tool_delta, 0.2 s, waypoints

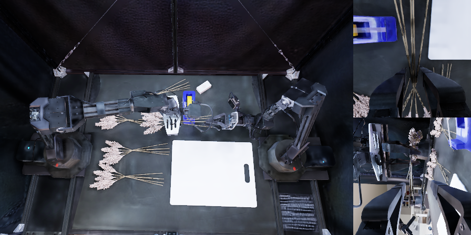R 124 852 292, -100 -3 0, -3 100 9, 37. L -6 850 290, 24 97 2, 2 1 -100, 16. Camera 971, 0 94 34, 100 0 0

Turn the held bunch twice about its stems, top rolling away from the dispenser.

R501497503501500499491 L500500500500500500484
